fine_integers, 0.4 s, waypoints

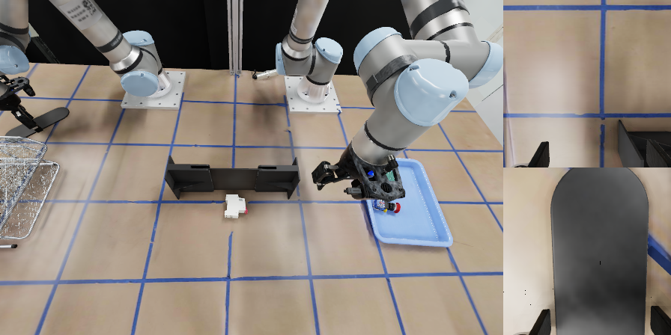R 228 -801 2, 0 0 -100, 70 72 0, 88. L 598 266 232, 0 0 -100, 1 -100 0, 88. Camera 818 20 709, -50 6 -87, 2 100 6
22839,-80116,224,-11785,-29081,-17,8760,59807,26639,23247,-31388,-181,-29,8758

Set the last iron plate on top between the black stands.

22840,-80119,234,-11809,-29072,-18,8757,59793,28507,24237,-31402,-156,-64,8729
